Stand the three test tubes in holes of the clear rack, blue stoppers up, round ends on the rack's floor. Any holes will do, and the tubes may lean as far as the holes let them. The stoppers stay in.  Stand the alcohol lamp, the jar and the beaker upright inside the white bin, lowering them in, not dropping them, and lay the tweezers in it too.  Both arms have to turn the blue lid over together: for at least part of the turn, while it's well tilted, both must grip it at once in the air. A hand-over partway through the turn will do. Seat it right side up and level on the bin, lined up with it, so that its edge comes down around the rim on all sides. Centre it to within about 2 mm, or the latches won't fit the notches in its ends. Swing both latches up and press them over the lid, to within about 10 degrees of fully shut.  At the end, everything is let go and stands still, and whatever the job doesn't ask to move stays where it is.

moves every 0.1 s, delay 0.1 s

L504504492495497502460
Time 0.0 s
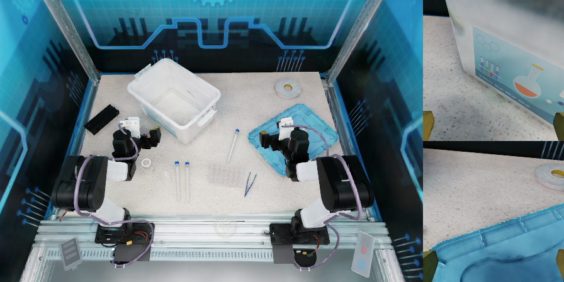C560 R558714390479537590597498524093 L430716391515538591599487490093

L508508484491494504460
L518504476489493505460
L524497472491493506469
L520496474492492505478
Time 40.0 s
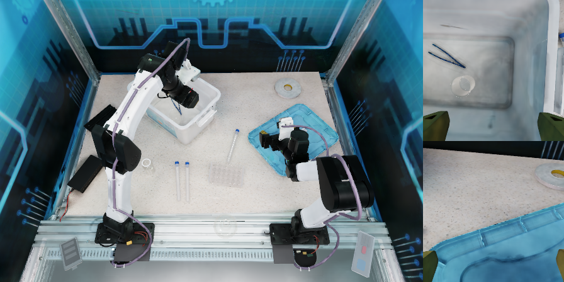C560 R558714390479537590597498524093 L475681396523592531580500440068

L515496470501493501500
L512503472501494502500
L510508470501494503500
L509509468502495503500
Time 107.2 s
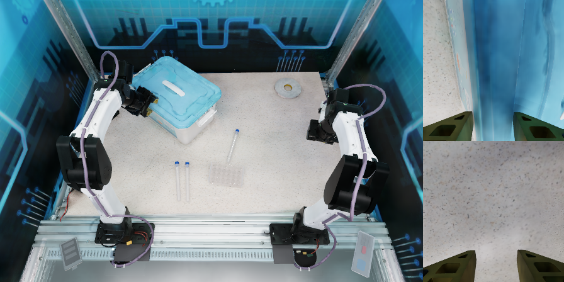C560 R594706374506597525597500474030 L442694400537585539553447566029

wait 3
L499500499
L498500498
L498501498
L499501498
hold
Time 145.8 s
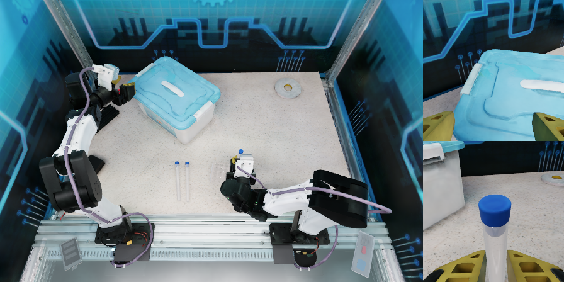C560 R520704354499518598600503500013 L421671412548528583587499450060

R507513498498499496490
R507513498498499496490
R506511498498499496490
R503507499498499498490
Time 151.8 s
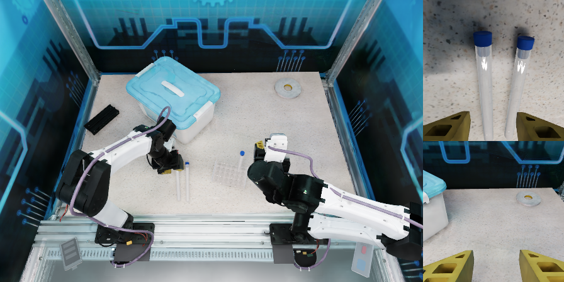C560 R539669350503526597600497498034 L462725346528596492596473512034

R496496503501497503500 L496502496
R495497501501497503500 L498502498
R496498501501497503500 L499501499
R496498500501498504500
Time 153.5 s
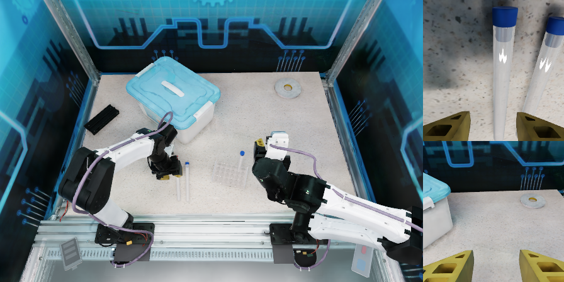C560 R538668350499524597600500501034 L460731342524596486597478513034

L508509509505499498500
L508509508504499498500
L507508509504499498500
L507508509504499498500
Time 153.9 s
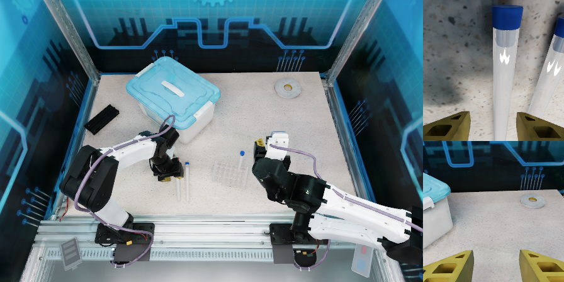C560 R538668350499524597600500501034 L461734342523596487597478513034

L507507508504499498500
L507505508504499498500
L506502508504499498500
L506500509504499498500
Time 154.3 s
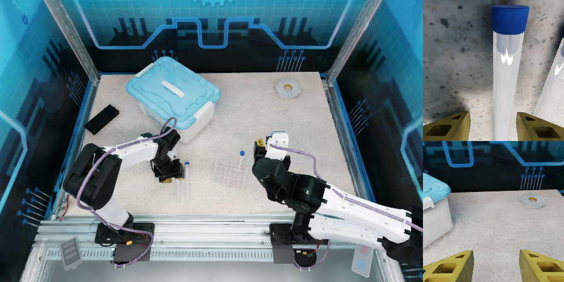C560 R538668350499524597600500501034 L462736342523596487597478513034

L505500509504500498500
L505499508503500498500
L505499508503500498500
L504499507503500498500
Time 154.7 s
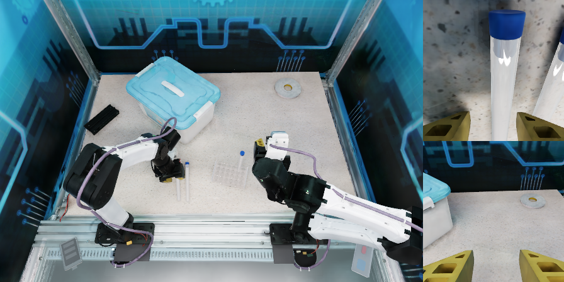C560 R538668350499524597600500501034 L462736343524596488597478513034

L504499506
L503499504
L501499502
hold
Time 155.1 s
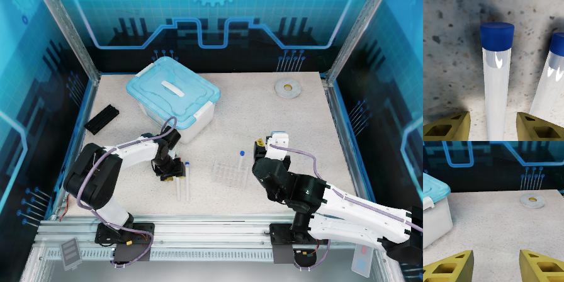C560 R538668350499524597600500501034 L463736344525596490596476512034

hold
L500499500500500500466
L500499500500500500466
L500499500500500500486
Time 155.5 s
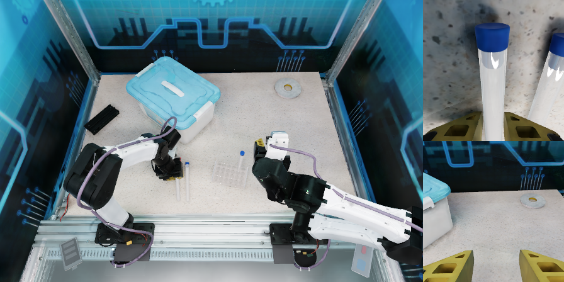C560 R538668350499524597600500501034 L463736344525596490596476512013

L500499500500500500487
L500499501500500500487
L500499501500500500487
L498484498499500501490
L496468495
L497457498500499501490
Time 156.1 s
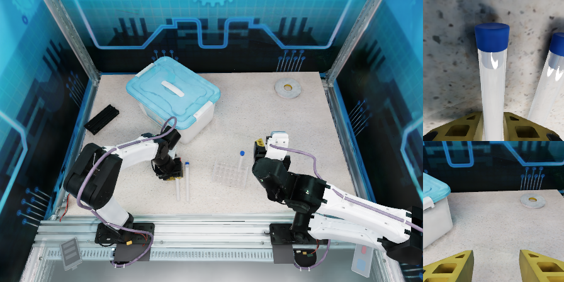C560 R538668350499524597600500501034 L463735344524596489596477513013

L499451501503499500490
L501457502510498499490
L502466500515498498490
L504473499520498497490
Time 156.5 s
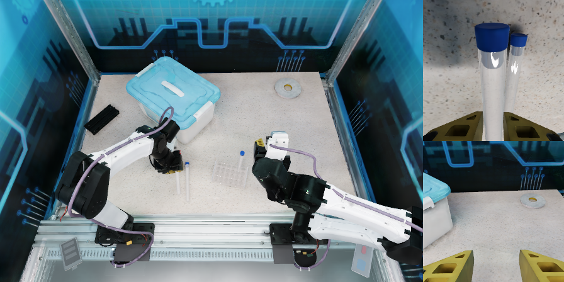C560 R538668350499524597600500501034 L465721346527596499596473510013

L506479500523497496490
L508484504526497495490
L512483510529498494490
L516480517531499493490
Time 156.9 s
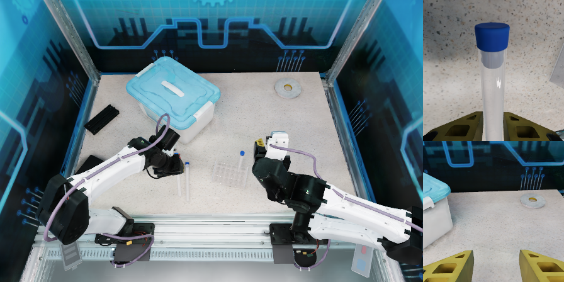C560 R538668350499524597600500501034 L466717343530594518595469503013

L519476521532500493490
L524472525532501495490
L526469526533502496490
L531465528533502497490
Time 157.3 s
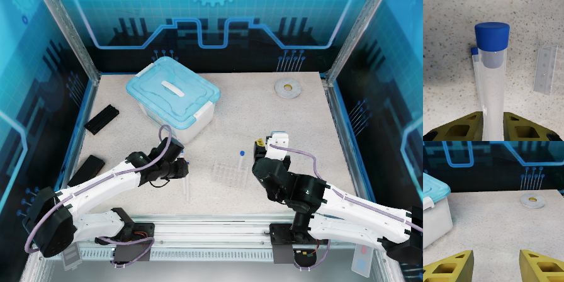C560 R538668350499524597600500501034 L473713345533586539594468489013

L532463529534502497490
L534461528534502497490
L535461528534502497490
L534462526534501497490
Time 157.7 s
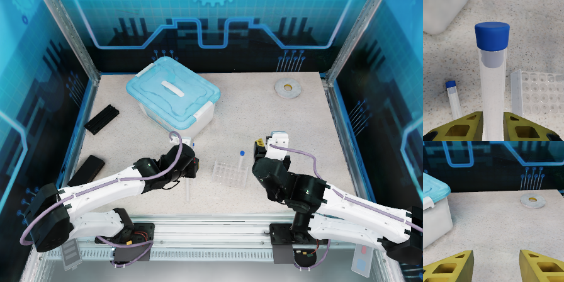C560 R538668350499524597600500501034 L483706349537572558593473476013

L534461524535500496490
L532460520535499495490
L530462517534499495490
L528462515533498495490
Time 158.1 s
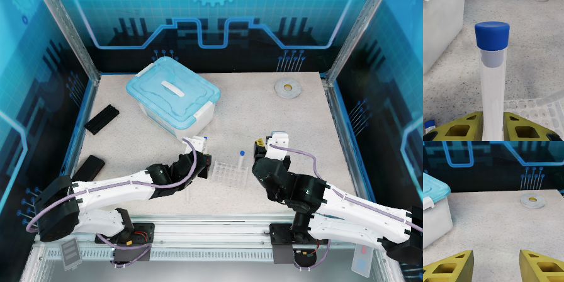C560 R538668350499524597600500501034 L493700352540554574591481464013

L528460514532498495490
L528459512532498495490
L528459509531498494490
L524468507529497495490
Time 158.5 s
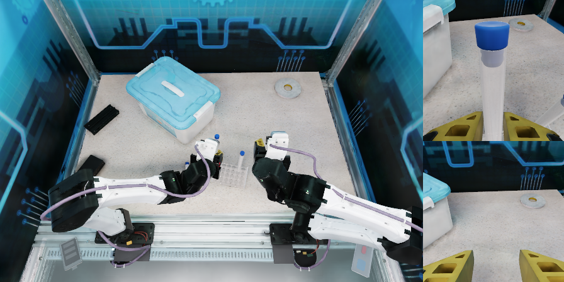C560 R538668350499524597600500501034 L504695354542533584590491458013

L520476505526496495490
L510493504519496495490
L503502503514496494490
L498504503510497494490
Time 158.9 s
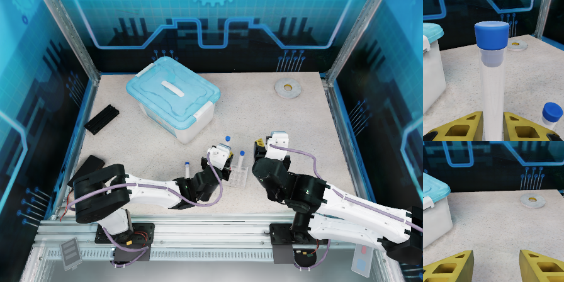C560 R538668350499524597600500501034 L509697355542519589590500457013

L498503502507498493490
L499500501506498493490
L499499501505498493490
L498499501504498495490
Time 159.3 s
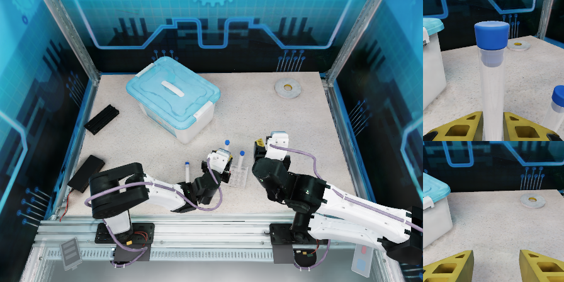C560 R538668350499524597600500501034 L510702355541516590591500458013

L497499501504499495490
L497499501504499496490
L498501500503499497490
L498502500503499497490
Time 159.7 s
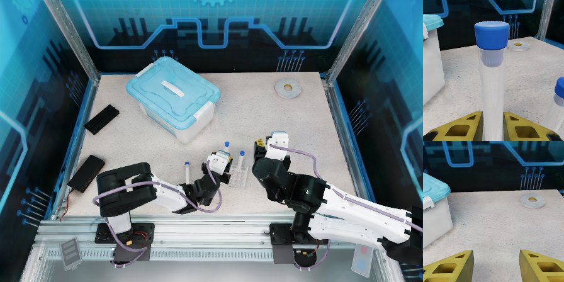C560 R538668350499524597600500501034 L510704355541515590591499458013

L497501500503499497490
L497499500503499497490
L497496500503499497490
L498493501503499497490
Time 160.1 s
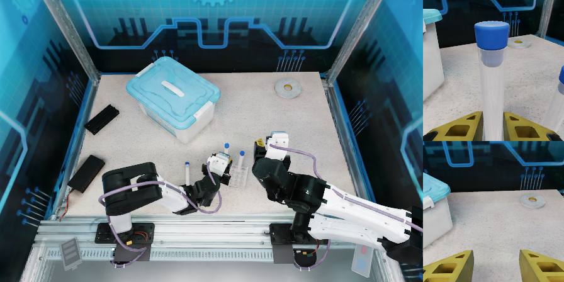C560 R538668350499524597600500501034 L509706355541514590591499458013

L497493501503499497490
L497494500503499498490
L497494500503499498490
L498495500502499498490
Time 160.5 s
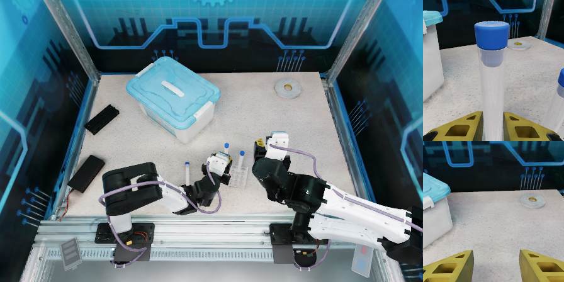C560 R538668350499524597600500501034 L509706355541513590591499459013

L499497500
L499498500
hold
hold
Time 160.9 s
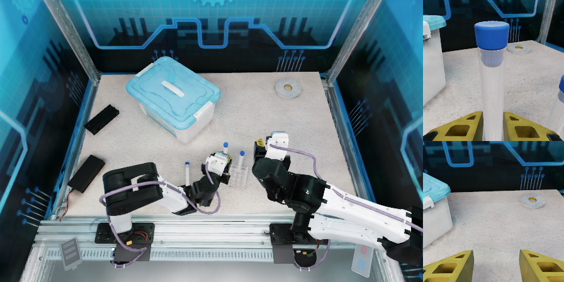C560 R538668350499524597600500501034 L509705355541511591591498459013

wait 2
L500502501
L500504501500500502490
L500506501
L500507501
L500506501
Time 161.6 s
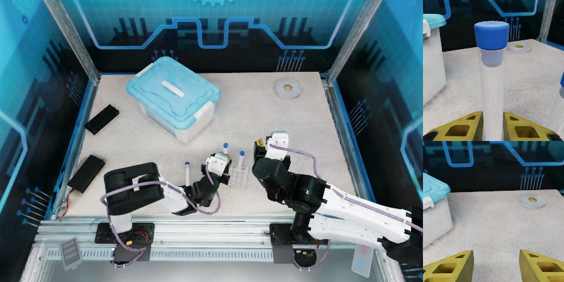C560 R538668350499524597600500501034 L509706355541512591591499459013

L500505501
L500504501
L500504501
L500504501
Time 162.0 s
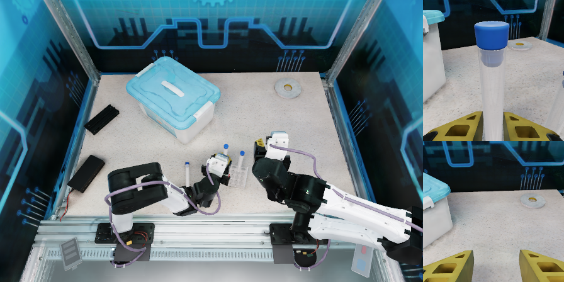C560 R538668350499524597600500501034 L509708355541512591591500459013

L500504501
L499504501
L499504501
L499505501
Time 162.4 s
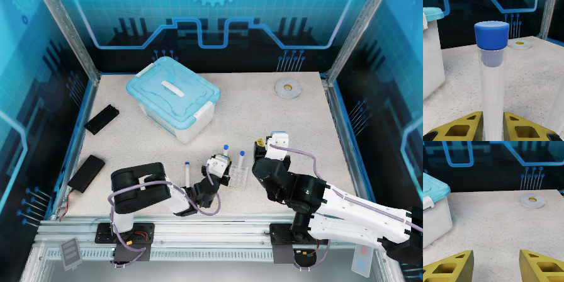C560 R538668350499524597600500501034 L509709355541512591591500459013

L500507501
L500508501
L500509501500500499490
L500506501
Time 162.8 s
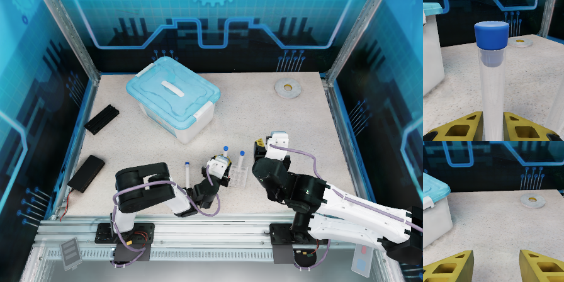C560 R538668350499524597600500501034 L509712355540512591591500459013

L500505501
L500505501
L500507501
L500506501
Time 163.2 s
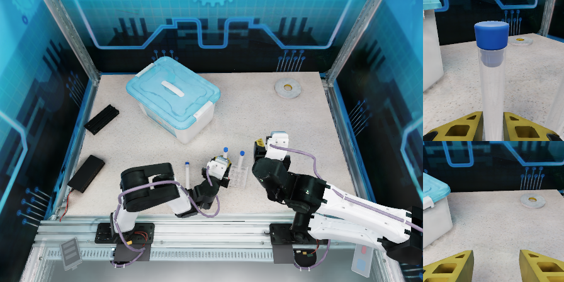C560 R538668350499524597600500501034 L509714355541512591591500459013

L500503501
L499502501
L499502501
L499502501
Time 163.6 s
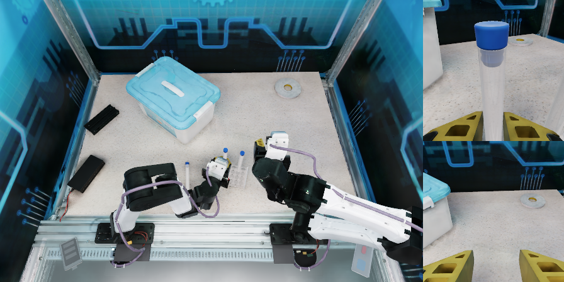C560 R538668350499524597600500501034 L509714355541511591591499459013

L500502501
L500502501
L500502501
hold
hold
L501502500
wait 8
L500501500500500501521
L500501500500500501521
L500501500500500501517
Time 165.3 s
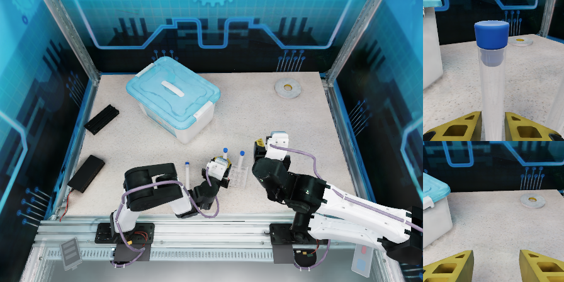C560 R538668350499524597600500501034 L509715355540512591591499459032

L500498500
L500496500
L500496500
L500496500
L501496500
L500497500
L500497500
L495495492500499498500
L490493483500498498500
L484491474
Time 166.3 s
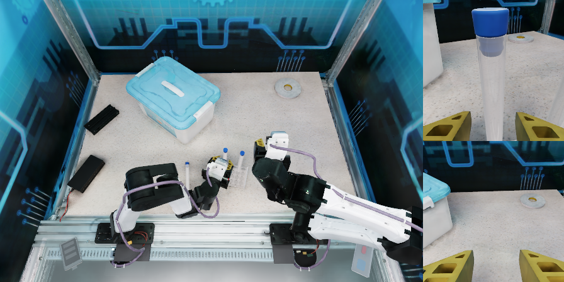C560 R538668350499524597600500501034 L508716354541513590591501459033

L480486468500496499500
L478477469500495498500
L477473471500494499500
L476477473499495500500
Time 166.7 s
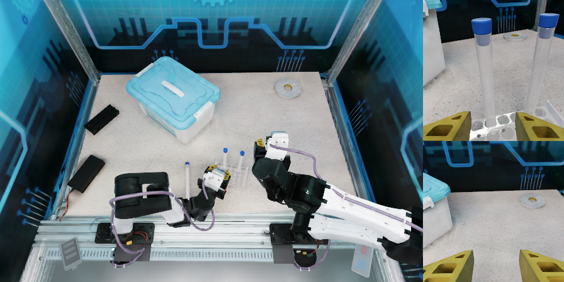C560 R538668350499524597600500501034 L505710342543512589590501457033

L476486473497495503500
L474503479492497506500
L474516485487498508500
L468527497481496509500
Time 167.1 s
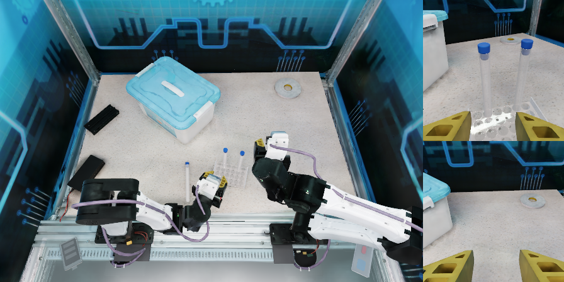C560 R538668350499524597600500501034 L501704334544517588590499455033

L465535503476495510500
L466536506473495509500
L468532508471494508500
L473523505471494506500
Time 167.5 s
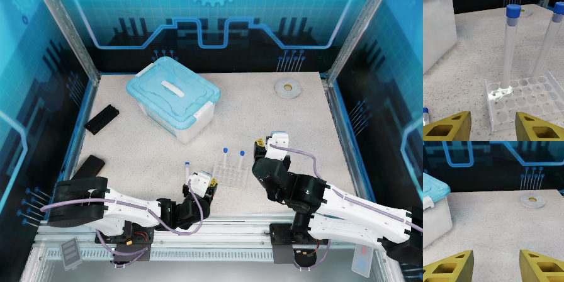C560 R538668350499524597600500501034 L491713336538540583591497460033

L477516502471494504500
L478511500472495504500
L478509499472495504500
L480509496472495504500
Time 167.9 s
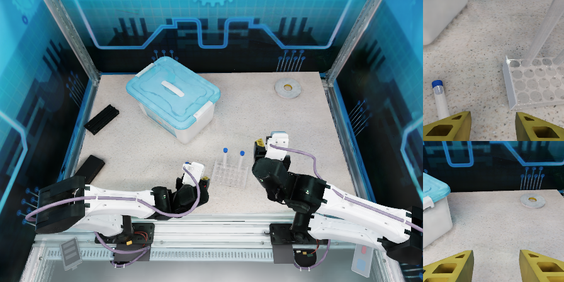C560 R538668350499524597600500501034 L485716338532562572594490467033

L482508494473495504500
L484512491473496505500
L484514489474496505500
L485518488474495507500
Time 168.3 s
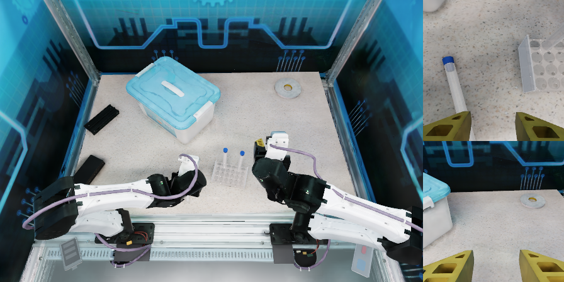C560 R538668350499524597600500501034 L480719338526579555596486474033

L486521487474495509500
L488522487474495511500
L488520487475494511500
L488516489475494511500
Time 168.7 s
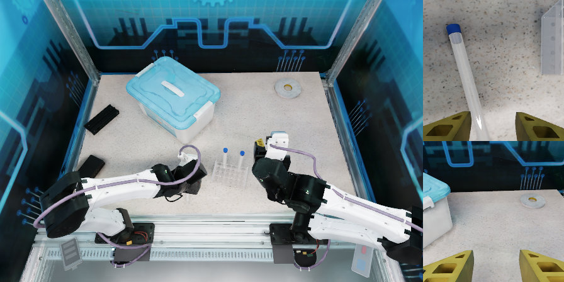C560 R538668350499524597600500501034 L477725335516592535598490481033

L488514491475493511500
L488508495475492511500
L489504498474492511500
L489494503473492510500
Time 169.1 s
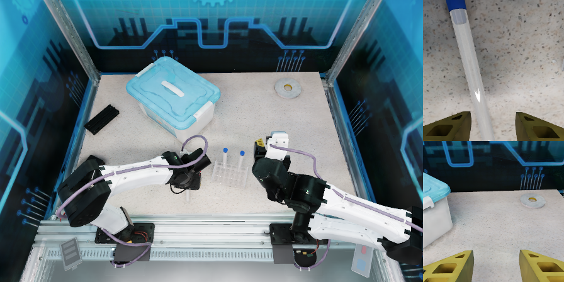C560 R538668350499524597600500501034 L476728337507599514599494491033

L489487507472492508500
L488487507475493506500
L486491503477495505500
L485496497479497505500
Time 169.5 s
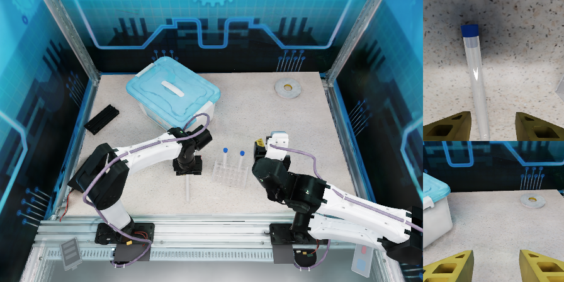C560 R538668350499524597600500501034 L476724345505600496600495503033

L487498494481498505500
L490501493485499504500
L491504492489499504500
L491507492490499503500
